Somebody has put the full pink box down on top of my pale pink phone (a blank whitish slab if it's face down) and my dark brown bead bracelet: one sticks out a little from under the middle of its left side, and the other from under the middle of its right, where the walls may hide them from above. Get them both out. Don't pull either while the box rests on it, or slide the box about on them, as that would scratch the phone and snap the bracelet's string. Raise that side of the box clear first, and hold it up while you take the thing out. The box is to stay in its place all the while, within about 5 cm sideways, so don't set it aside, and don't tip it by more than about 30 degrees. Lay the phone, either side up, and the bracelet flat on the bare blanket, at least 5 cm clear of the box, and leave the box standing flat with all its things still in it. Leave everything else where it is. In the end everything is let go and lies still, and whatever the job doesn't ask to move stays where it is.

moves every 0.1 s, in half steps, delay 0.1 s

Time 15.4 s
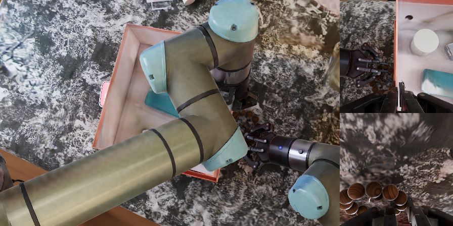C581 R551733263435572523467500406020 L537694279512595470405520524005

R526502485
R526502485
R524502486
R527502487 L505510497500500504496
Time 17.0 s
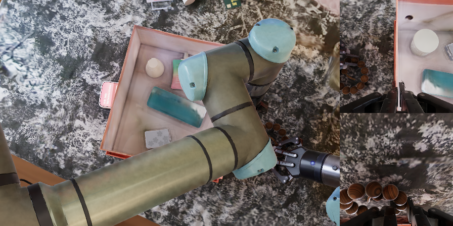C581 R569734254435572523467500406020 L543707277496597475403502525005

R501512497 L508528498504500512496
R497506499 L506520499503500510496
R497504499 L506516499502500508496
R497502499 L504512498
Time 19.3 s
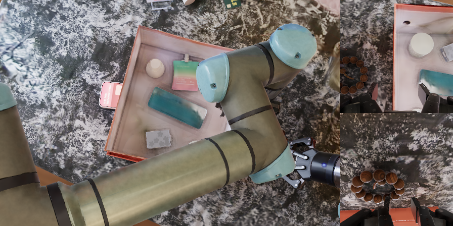C581 R574723252441578521466500406036 L544704277488596476403495525081

R490412503487500462516 L485446505500522500507
R490412503487500462500 L479444506500524500500
R492412502486500460500 L471444508500526500500
R492412502485500461500 L467446510499526498500
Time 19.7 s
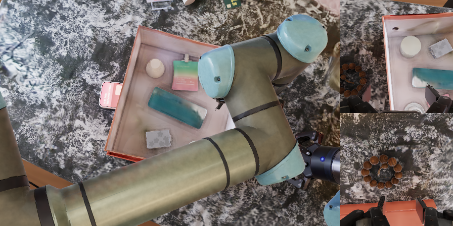C581 R572709253459590515466500406052 L542696278485596478407494537088

R492412502486500460500 L463446512499526498500
R493410504487500462500 L461446511501526497500
R495442503492500475500 L475462508502516499500
R496472502496500488500 L488482504502508499500
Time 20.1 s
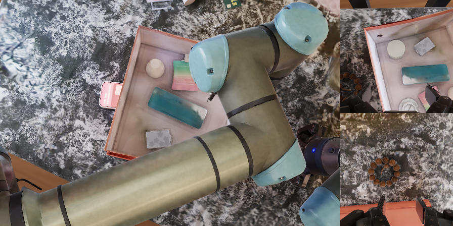C581 R571694253481598507466500406052 L535687279482596480414495551088

hold
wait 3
L496498502
L488500508498504496500
L474502520496508493500
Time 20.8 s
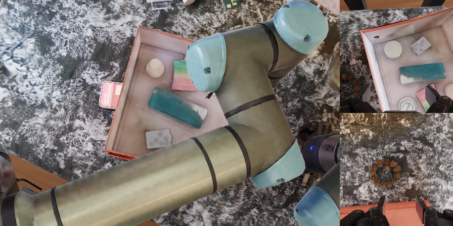C581 R571692253484598506466500406052 L534686280482597481415495553088

L458504532495514487500
L444504539496518484500
L430504544496524479500
L419506548497526477500
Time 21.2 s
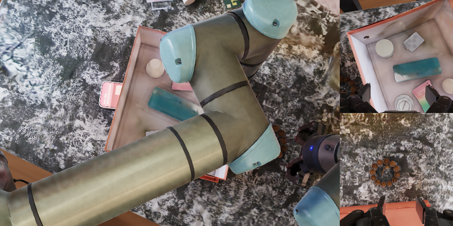C581 R570692253484599506466500406052 L526687285488597480420503560088

L406510549500530473500
L398512547502530472500
L391514541504534471500
L386514537506534472500
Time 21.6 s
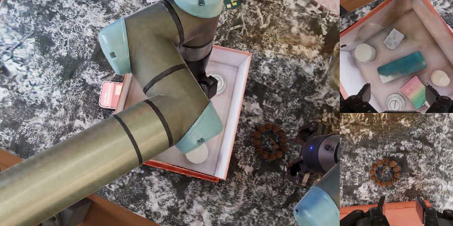C581 R570692253484599506466500406052 L507689295502598481436516576088

L384518532511536472500
L383518525513534473500
L386520517513536473500
L389520511515534477500
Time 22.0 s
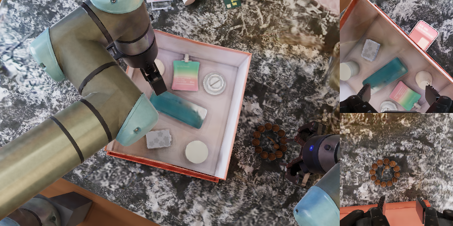C581 R570692253484599506466500406052 L486692300515598487458519589088

L397520505516532478500
L405520498518528482500
L415518496518526482500
L427518492516522487500
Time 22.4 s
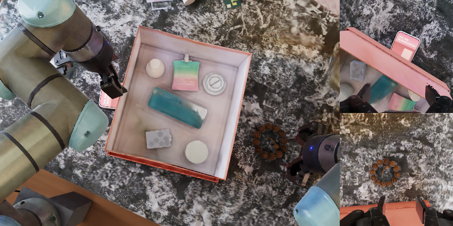C581 R570692253484599506466500406052 L470696300524597492476514596088

L440514492512518489500
L458512492510514493500
L475506495506508495500
L490504498
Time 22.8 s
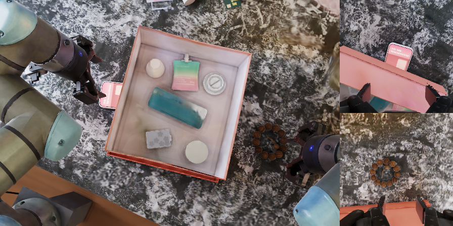C581 R570692253484599506466500406052 L460698299530595497487507599088

hold
hold
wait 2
L501510502500502500500
L504534504503508496500
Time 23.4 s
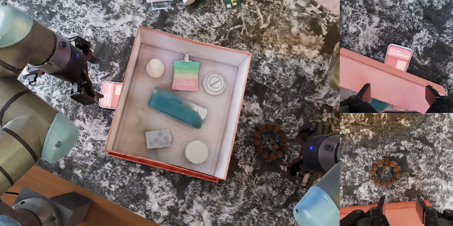C581 R570692253484599506466500406052 L459698299530595497488507599088

L509566509503516492500
L509596509504522487500
L505610506504524485500
L499612498505524484500
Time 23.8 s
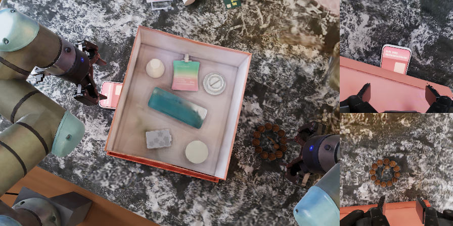C581 R570692253484599506466500406052 L461710300535594496498505600088

L494600492506522486500
L492578488507520487500
L493550490504512491500
L497522495501506497500
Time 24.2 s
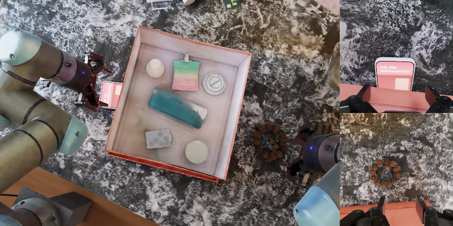C581 R570692253484599506466500406052 L460727299543590495511500599088

L499506498
hold
hold
hold
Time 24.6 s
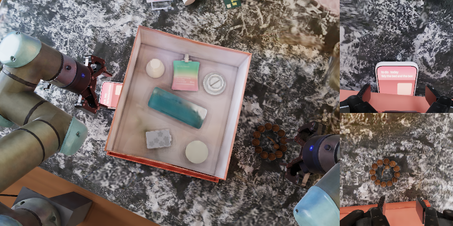C581 R570692253484599506467500406052 L460729299543590494513500599088

R495500507500494500500
R478498527502482499500
R453498557503462496500
R422498586504442494500
R390500607504424491500
R358500618506412490500
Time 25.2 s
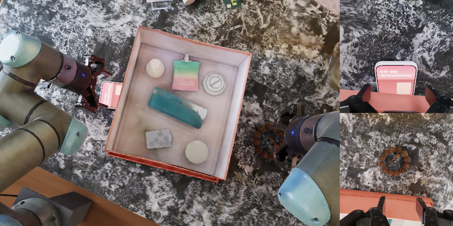C581 R561692264485599504491502400052 L460729299543590494513500599088

R327504623507404492500
R302506618507398492500
R279510604507396492500
R268510586509398491500
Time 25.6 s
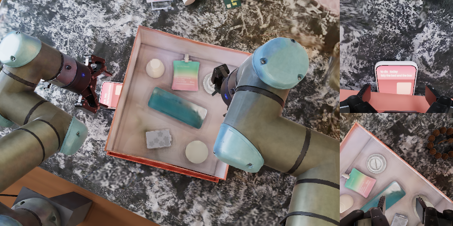C581 R524693287490600500557506418052 L460729299543590494513500599088

R268514563508404494500
R282514543508414494500
R310514524506428495500
R351510510504446496500
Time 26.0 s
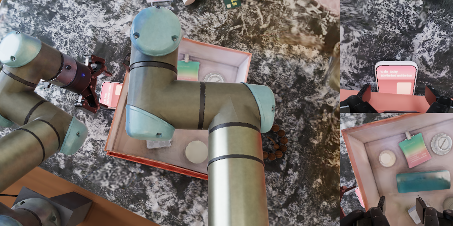C581 R484695296494600501592506461052 L460729299543590494513500599088

R406508505504466498500
R456504502502484499500
R490502503
hold
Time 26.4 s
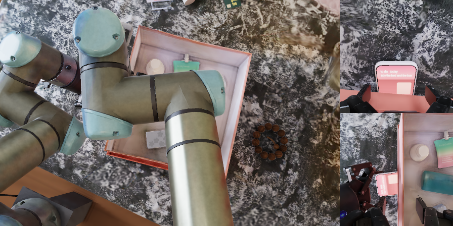C581 R472696296495600502597505475052 L460729299543590494513500599088

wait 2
R503510501
R504518498
R505526497
R507526496
R506526499500500500494
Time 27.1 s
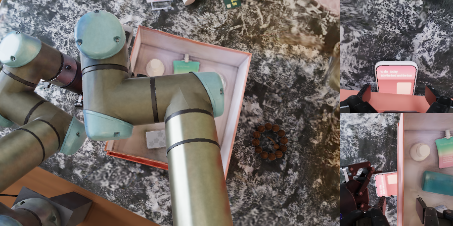C581 R472699296495600502597505475052 L460729299543590494513500599088

R504526500500500500494
R502528499500500500492
R502528499
R502526499
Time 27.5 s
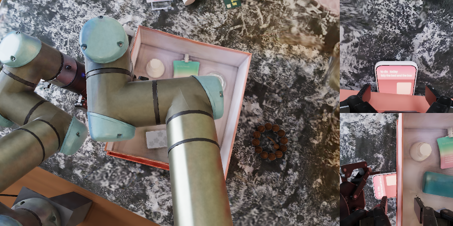C581 R473703296495600502597505475045 L460729299543590494513500599088

R500526500
R500520500
R500516500
R501508497498500501460
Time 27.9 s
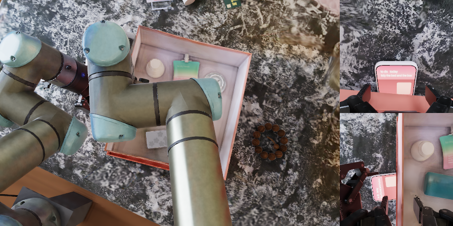C581 R473707296495600502597505475044 L460729299543590494513500599088

R501506497498500501460
R501502497500500500460
R501502502500500500473
R501500502500500500489
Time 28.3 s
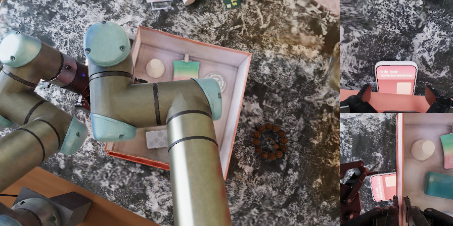C581 R473708296495600501597505475005 L460729299543590494513500599088

R500500500
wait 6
R502494499501500502496
R504490498502500504496
R512474496503500510496
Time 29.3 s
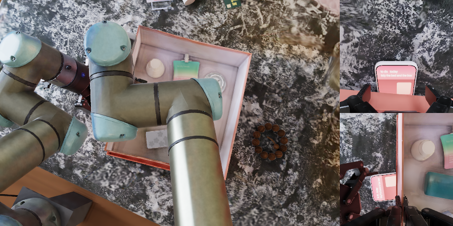C581 R473707296494600501597506475004 L460729299543590494513500599088

R518462495505500513496
R522452495504500516496
R523452493504500516496
R520462495505500513496
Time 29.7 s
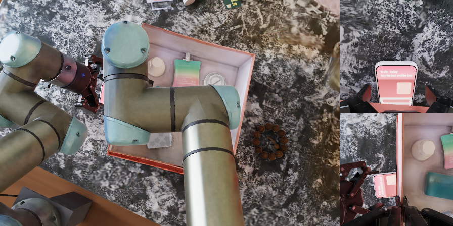C581 R476701295486599503596514476004 L460729299543590494513500599088

R514472497504500509496
R506486499
R504492498
R502496499
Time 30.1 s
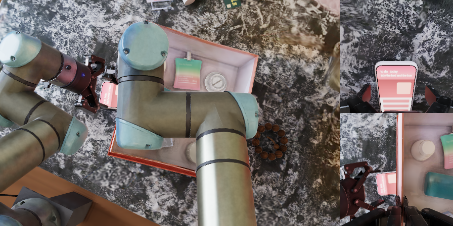C581 R478697295481598505595520476004 L460729299543590494513500599088

R500496500
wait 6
L505506497
L512510496
L515516495
L515516495500498500500
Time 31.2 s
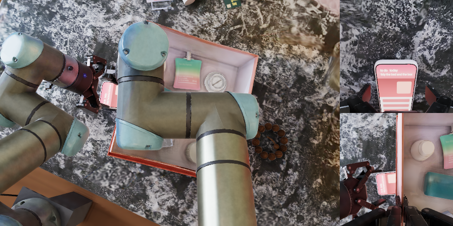C581 R478697295481598505595520476004 L461730299543590494513500599088

L513518495
L513518495
L511520495
L511520495
